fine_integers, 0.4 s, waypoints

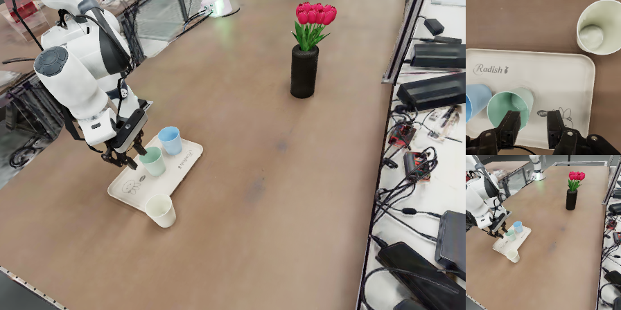R 338 -269 138, 2 14 -99, 0 -99 -14, 32. Camera 889 -612 735, -35 56 -75, 91 41 -12
33786,-26940,13794,-29992,44,-256,3233

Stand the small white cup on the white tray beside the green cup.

44467,-39309,14466,-29946,14,-92,3210
